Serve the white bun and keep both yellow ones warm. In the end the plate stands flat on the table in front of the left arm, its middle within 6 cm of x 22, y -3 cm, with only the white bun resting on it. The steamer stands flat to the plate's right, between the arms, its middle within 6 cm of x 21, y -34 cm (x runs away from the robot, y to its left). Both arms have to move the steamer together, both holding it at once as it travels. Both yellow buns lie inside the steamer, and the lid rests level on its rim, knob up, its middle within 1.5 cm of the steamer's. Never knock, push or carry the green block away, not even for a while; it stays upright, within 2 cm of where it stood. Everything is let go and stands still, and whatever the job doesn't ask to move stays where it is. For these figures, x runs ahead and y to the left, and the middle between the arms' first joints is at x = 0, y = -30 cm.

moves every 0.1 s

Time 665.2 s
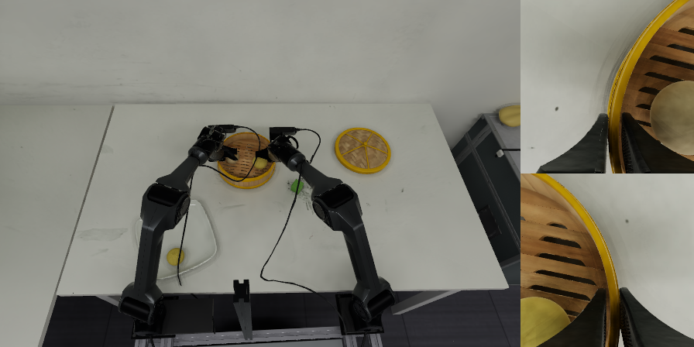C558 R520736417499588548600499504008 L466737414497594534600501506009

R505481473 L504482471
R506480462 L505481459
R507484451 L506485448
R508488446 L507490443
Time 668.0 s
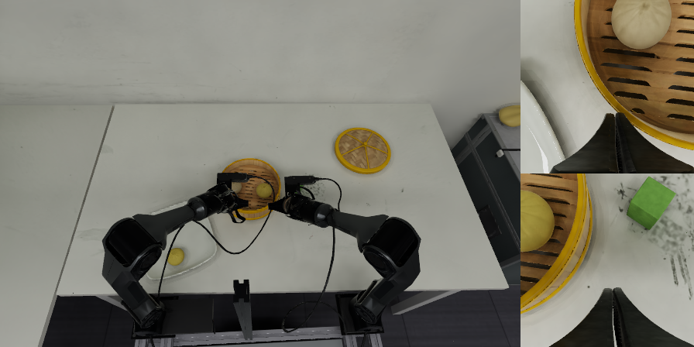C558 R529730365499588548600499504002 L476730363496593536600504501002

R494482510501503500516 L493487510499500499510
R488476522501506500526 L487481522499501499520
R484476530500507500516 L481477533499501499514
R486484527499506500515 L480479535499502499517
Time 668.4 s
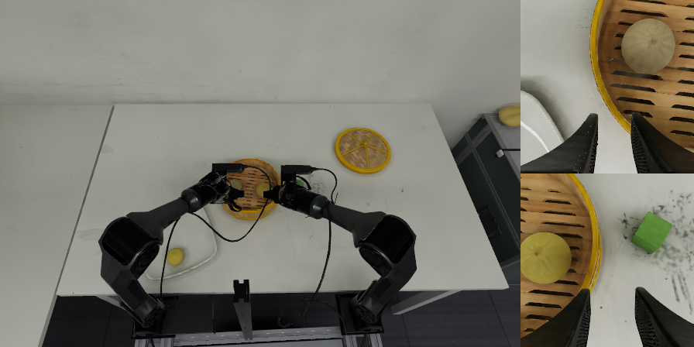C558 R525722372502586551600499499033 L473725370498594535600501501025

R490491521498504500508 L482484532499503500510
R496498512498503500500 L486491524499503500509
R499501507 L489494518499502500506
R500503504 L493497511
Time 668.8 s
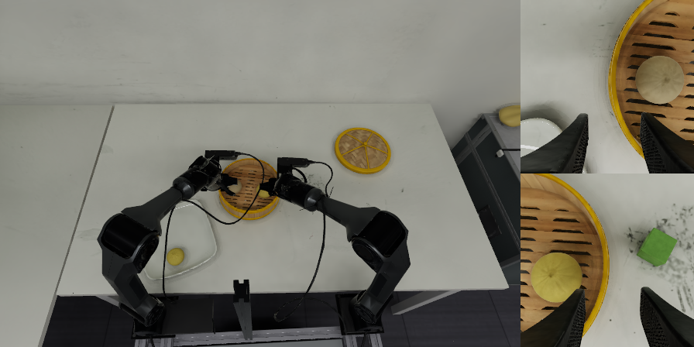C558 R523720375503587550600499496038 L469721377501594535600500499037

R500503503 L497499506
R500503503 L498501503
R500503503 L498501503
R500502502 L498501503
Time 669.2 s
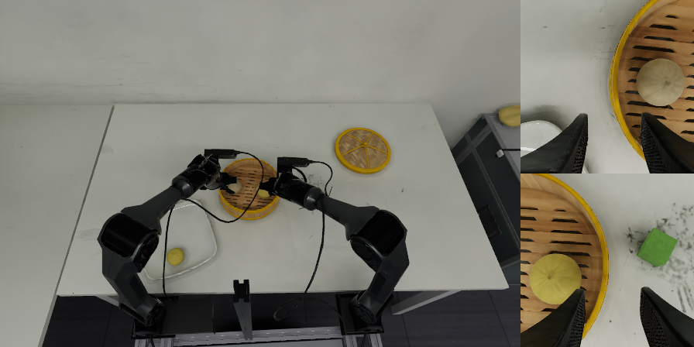C558 R524721376503587549600499496038 L468721378501594534600500499037

L498501503
L498501503
L499501502
hold
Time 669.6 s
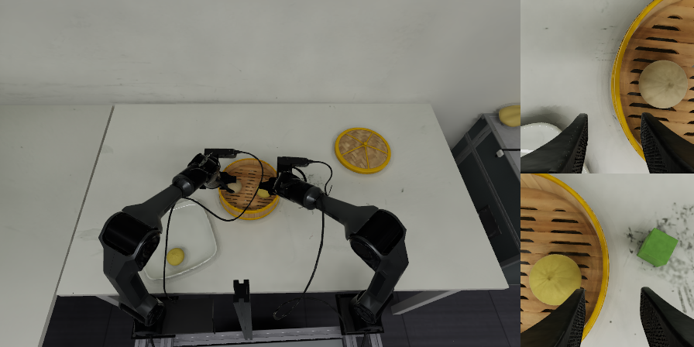C558 R523721376503587549600499495038 L468721378500594534600500499037

hold
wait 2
R499509505500500500495 L501507507500501501495
R498517511500500500495 L503515513500502501495
R498524515500500500493 L503522517501503501493
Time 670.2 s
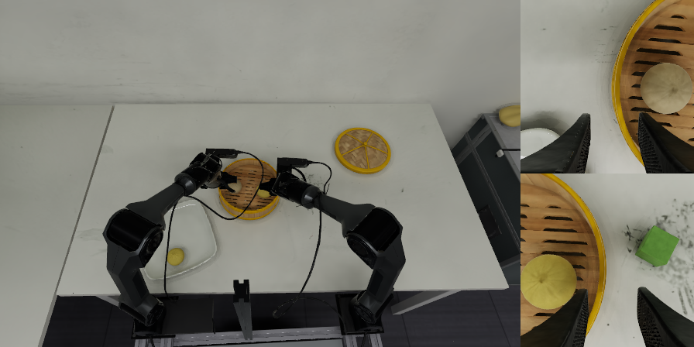C558 R524725377505588547600497495033 L468724380499595532600502498032

R496525518 L504525519502503501495
R496524519 L504525518503502500500
R496522519502499502500 L503524517503501500500
R496518516502499502500 L502519514
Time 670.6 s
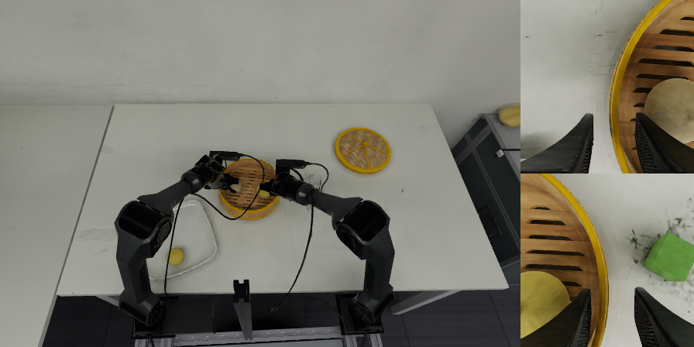C558 R524734382506588546600497494030 L469734384499595532600502496029

R497514514503499502500 L502516511
R496506509503499501500 L501508508
R496501506 L501503506
R497499504 L501500504
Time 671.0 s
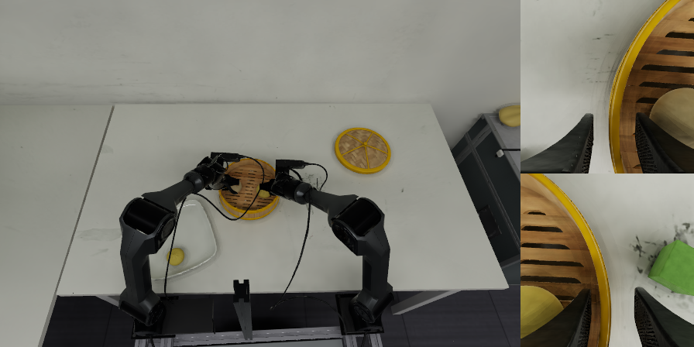C558 R524737384506588547600497494030 L469737386499595533600503496029

R497498503 L501499504
R496498503 L501499503
R497499502 L501499503
R498499501501499501471 L501499503501500499471
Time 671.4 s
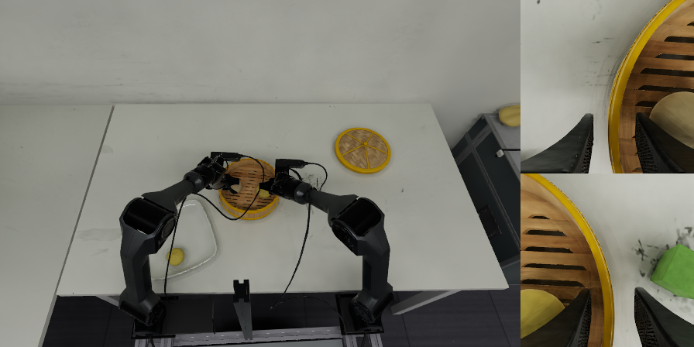C558 R524737385504587549600498495022 L469737387499594534600502496022

R499500500500499501471 L500500501501500500471
R500500499500499500486 L500500500500500500486
R503500499499500499492 L499500499500502501492
R503501499499501500492 L499500499500502501492
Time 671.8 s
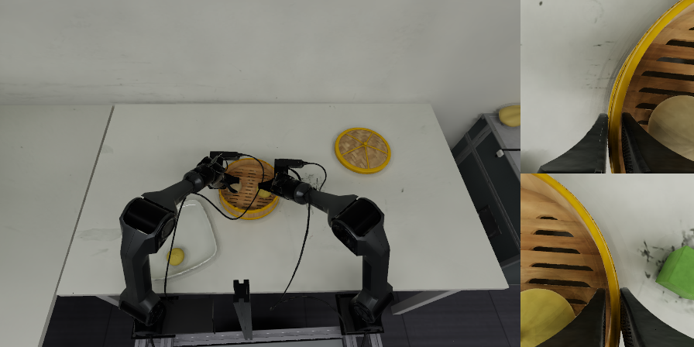C558 R523736385503587549600499496009 L469737387500594535600501498009

R503500499499501499492 L500500499500502501492
R503500499
R502500500
hold
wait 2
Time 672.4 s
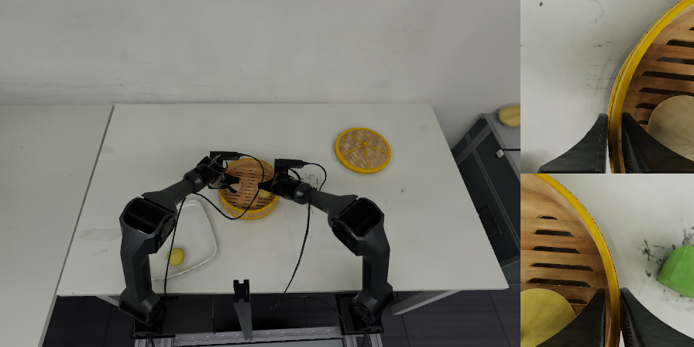C558 R522737385503587549600499495009 L469737387500594535600501498009

hold
hold
hold
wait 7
R503492494 L502491492
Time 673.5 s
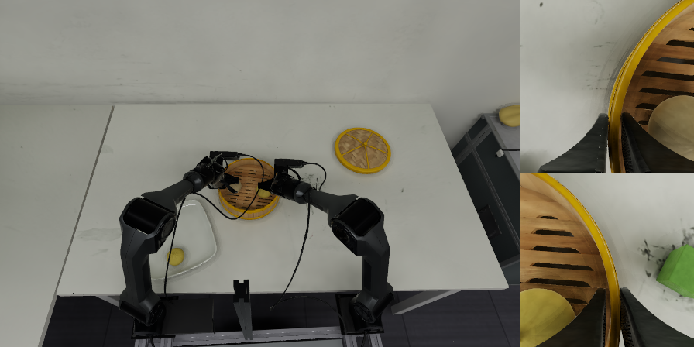C558 R522736385503587548600499495009 L469737387500594535600501498009

R505483487 L504483486
R511481473 L509481472
R515483461 L514481461
R517491449 L517488449
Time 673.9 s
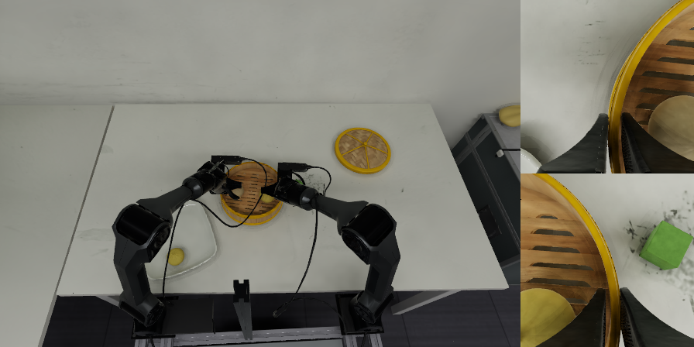C558 R526731375504588548600498495009 L472732378501594535600500498009

R519496443 L518493443
R520498441 L519495440
R520499441 L519496440
R519499444 L518497443
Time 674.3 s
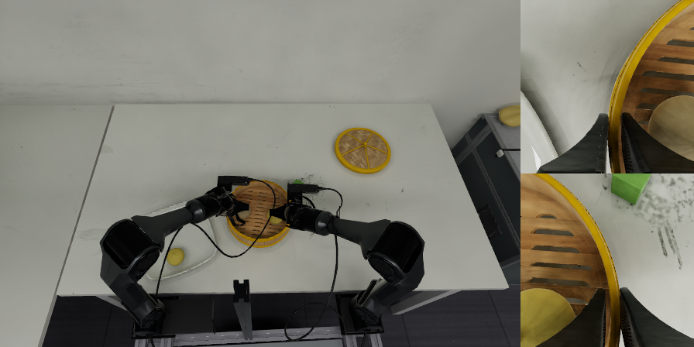C558 R532731356504588548600498495009 L478732359500594535600501497008

R519499446 L517496446
R515502457 L514500456
R512506466 L510504465
R509510478 L506509477
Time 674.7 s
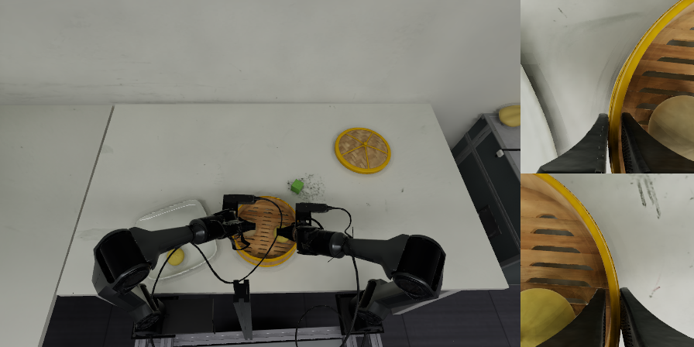C558 R536732342504588548600498495009 L483732345500594535600501497008

R507512485 L505511485
R505512491 L503511492
R505513494 L502511495
R504510496 L500509496
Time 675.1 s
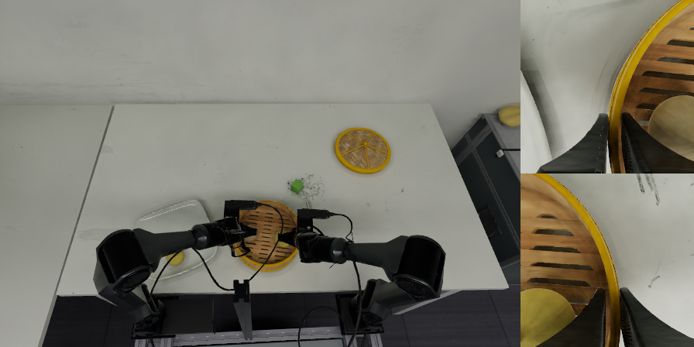C558 R537734340503587549600499495009 L483735343500593537600501497008

R503507497 L500506496
R504505497 L501504496
R504504497 L501504496
R504505496 L501504496
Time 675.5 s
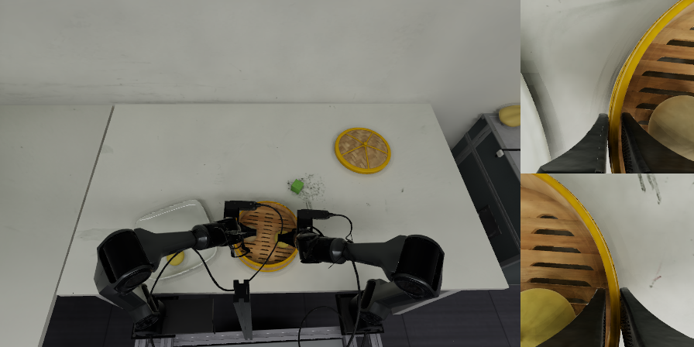C558 R537735340503587549600500495009 L483735343500593537600501497008

R504505496 L500503496
R503503497 L500503497
R503502498 L500502498
R503502499
R503502499
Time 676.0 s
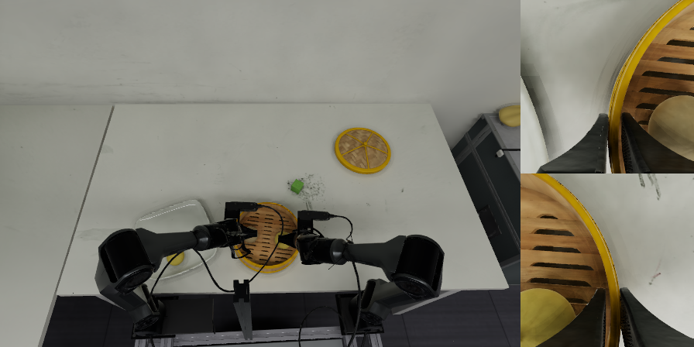C558 R537736339503587549600500495009 L484736342500593536600501497008

R502501499
R502501499
R502501499500499499522 L500500499499501500522
R502501500500499499522 L499500500499501500522
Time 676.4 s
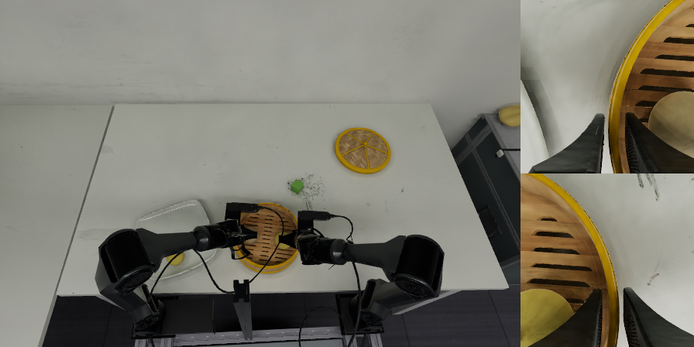C558 R538736339504587549600498495021 L484736342499593536600504492021

R501501499500500500516 L499500501500498499515
R496500498 L500498503500493497500
R494500497 L501498503500492496500
R495500498 L501498503500494497500
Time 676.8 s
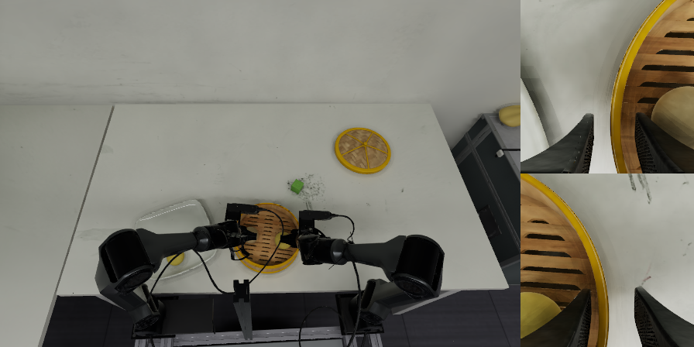C558 R539736340505587550600497495030 L483737341499593536600504492029

R495500498 L501498502500495498500
R495487492 L501485497500497499507
R496475486 L501471492500499499507
R510468502498502500500 L503465491497508503512
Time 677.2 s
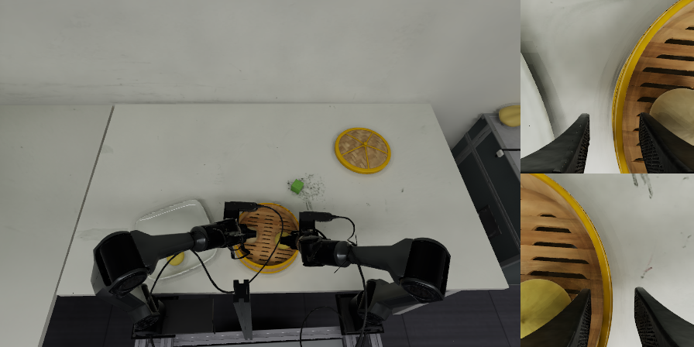C558 R538732337504587549600499495030 L483732341499593536600503496037

R524468521496504498500 L507465490495518507510
R536478543495504497500 L509477493493527509510
R542487555494504498500 L509487495492530510506
R544493562495503499506 L509494497492532509508
